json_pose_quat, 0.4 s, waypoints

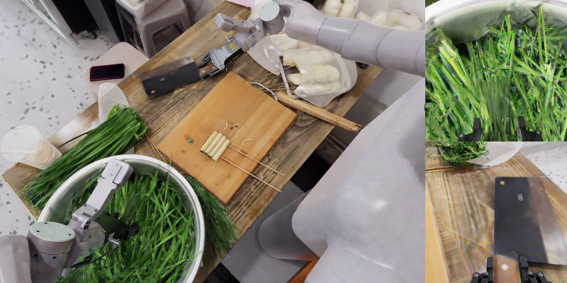R 545 -141 23, 32 82 -47, 93 -36 1, 32. L 342 332 92, 12 -30 -95, -93 -36 0, 48. Camera 141 236 751, 27 -27 -92, -72 -69 0
{"right": {"position": [0.545, -0.141, 0.023], "rotation": [0.290, -0.705, -0.487, -0.427], "gripper": 0.032}, "left": {"position": [0.342, 0.332, 0.092], "rotation": [0.094, 0.815, -0.556, 0.136], "gripper": 0.048}}

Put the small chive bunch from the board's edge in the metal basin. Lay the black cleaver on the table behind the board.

{"right": {"position": [0.545, -0.140, 0.024], "rotation": [0.293, -0.706, -0.485, -0.424], "gripper": 0.049}, "left": {"position": [0.341, 0.334, 0.090], "rotation": [0.094, 0.815, -0.555, 0.134], "gripper": 0.062}}
